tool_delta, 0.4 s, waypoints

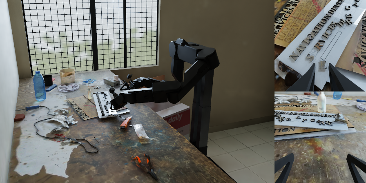R -106 734 2013, -87 37 -32, -34 -1 94, 99. L -159 726 1670, -51 70 50, 67 -4 74, 25. Camera 777, 0 34 94, 100 0 0

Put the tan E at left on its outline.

L498498504501499501501
